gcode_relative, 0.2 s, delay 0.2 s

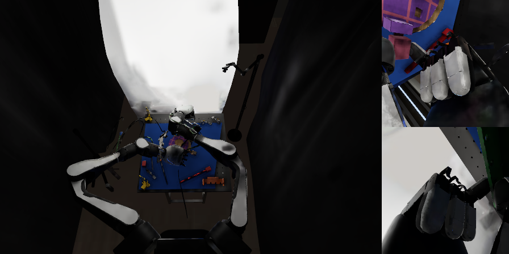R 573 9 98, 15 38 -91, -94 35 -1, 4, tips 47 88 63, 48 58 68, 27 75 4, 40 74 -11, 54 71 -26. L 374 57 85, -7 4 -100, -30 -95 -2, 21, tips 31 -98 70, 28 -53 73, 13 -73 13, 26 -76 -3, 41 -77 -15. Camera -139 -24 1206, 53 0 -85, 0 -100 0

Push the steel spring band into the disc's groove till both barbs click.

T1 G91 G1 X2.5 Y-2.2 Z1.2 A0.1 B0.1 C0.0 S22.6
T1 M100 (thumb) 0.0 5.9 1.9
T1 M100 (index) 0.6 -4.8 1.9
T2 G91 G1 X1.0 Y-1.0 Z-0.5 A-0.1 B-0.5 C0.3 S37.2
T2 M100 (thumb) -0.9 -4.7 1.3
T2 M100 (index) 0.3 3.2 1.1
